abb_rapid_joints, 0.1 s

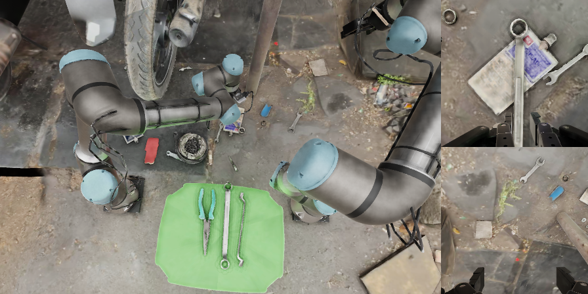R joints 61 -103 89 -95 -71 -41, 510 -452 458, 43 13 -90, -27 96 1, 88. L joints 31 -64 96 -121 -85 -98, 450 -34 73, 6 5 -100, -62 78 0, 26. Camera -150 -22 1049, 36 1 -93, 4 -100 1
T_ROB_R: MoveAbsJ [60.9,-103.0,88.7,-94.9,-71.5,-41.3], vmax, fine, tool0;
T_ROB_R: g_MoveTo 87.6;
T_ROB_L: MoveAbsJ [31.1,-64.1,95.7,-121.0,-85.2,-97.6], vmax, fine, tool0;
T_ROB_L: g_MoveTo 26.2;

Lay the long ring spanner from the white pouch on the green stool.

T_ROB_L: MoveAbsJ [31.2,-63.8,96.0,-121.7,-85.2,-97.5], vmax, fine, tool0;
T_ROB_L: g_MoveTo 39.9;
